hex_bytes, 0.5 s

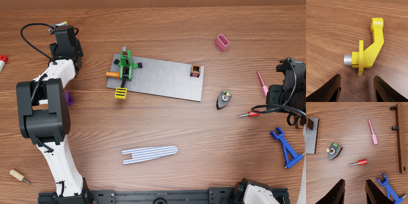R 343 681 253, 3 89 45, 100 0 -7, 27. L -334 863 520, -42 64 64, 89 17 41, 40. Camera 912, 0 95 33, 100 0 0

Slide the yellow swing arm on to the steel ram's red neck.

800800800800800800B527FB8008BB8007F880692F
